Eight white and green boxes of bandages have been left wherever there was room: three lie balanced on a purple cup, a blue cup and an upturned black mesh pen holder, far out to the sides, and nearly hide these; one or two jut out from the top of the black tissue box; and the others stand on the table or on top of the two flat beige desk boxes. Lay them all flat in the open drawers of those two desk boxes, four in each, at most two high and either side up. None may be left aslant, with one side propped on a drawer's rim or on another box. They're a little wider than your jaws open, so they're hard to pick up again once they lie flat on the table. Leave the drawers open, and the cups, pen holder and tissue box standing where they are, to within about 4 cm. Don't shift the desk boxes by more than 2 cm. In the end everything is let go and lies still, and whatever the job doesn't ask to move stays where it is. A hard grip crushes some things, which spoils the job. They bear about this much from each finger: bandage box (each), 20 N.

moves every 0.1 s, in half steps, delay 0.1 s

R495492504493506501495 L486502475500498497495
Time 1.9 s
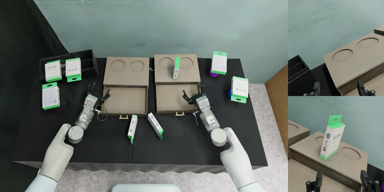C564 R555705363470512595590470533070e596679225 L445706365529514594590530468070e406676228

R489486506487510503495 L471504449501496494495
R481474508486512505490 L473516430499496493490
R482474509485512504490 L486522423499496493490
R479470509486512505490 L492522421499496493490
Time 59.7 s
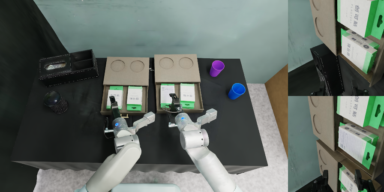C564 R529698342481557580500581442049e583685227 L462696338467548581497585448049e437688226

R500422487 L502422486e553506484
R501436492 L503442488
R502464496 L501470494
R502486499 L503492498
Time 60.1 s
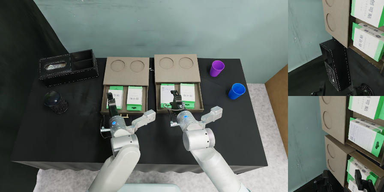C564 R528684339481556580500582442049e584683231 L463682336467548581497586449049e445688224

hold
hold
hold
hold
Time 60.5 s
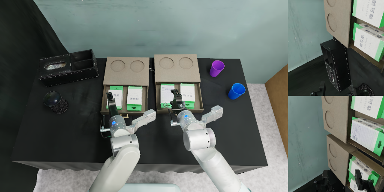C564 R528683339480556580500582443049e585683231 L463681336467548581498586449049e446688224

hold
hold
hold
hold
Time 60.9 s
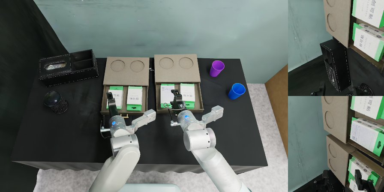C564 R529683339481556580500582443049e585683231 L463681336467548581498586449049e446688224

hold
hold
hold
hold
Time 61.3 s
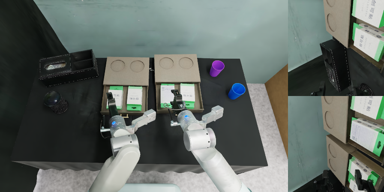C564 R529683339481556580500582443049e585683231 L463682336467548581498586449049e446688224

done
